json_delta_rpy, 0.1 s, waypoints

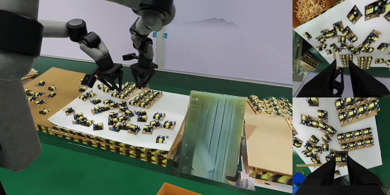R 465 -217 114, 6 18 -98, 91 -42 -2, 29. L 348 -156 143, 17 -25 -95, 37 91 -17, 33. Camera -343 -499 522, 83 27 -48, 31 -95 0

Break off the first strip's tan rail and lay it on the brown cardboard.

{"right": {"position": {"x": 3.5, "y": 2.4, "z": 3.0}, "rotation": {"roll": -0.7, "pitch": -0.6, "yaw": -0.5}, "grip": 0.00}, "left": {"position": {"x": -0.4, "y": -14.4, "z": -1.2}, "rotation": {"roll": 3.2, "pitch": -2.0, "yaw": -1.7}, "grip": 0.38}}
